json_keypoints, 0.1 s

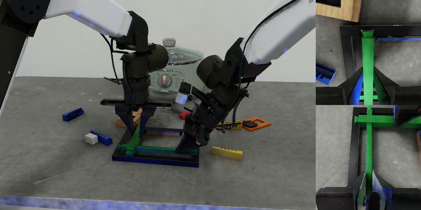R 270 -33 24, 1 58 -82, 100 -4 -1, 10. L 328 73 27, 0 0 -100, -5 -100 0, 16. Camera -338 -46 368, 93 9 -37, 10 -99 0
{"right": {"points": [267.8, -102.6, 121.6, 254.6, -32.4, 23.9, 284.5, -33.7, 23.6]}, "left": {"points": [328.0, 72.9, 147.0, 326.6, 54.8, 27.0, 328.4, 90.6, 26.9]}}

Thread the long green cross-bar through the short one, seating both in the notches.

{"right": {"points": [268.1, -102.0, 116.9, 259.9, -31.8, 19.4, 279.8, -32.6, 19.2]}, "left": {"points": [327.5, 72.6, 143.7, 326.1, 62.5, 23.7, 327.1, 82.8, 23.7]}}
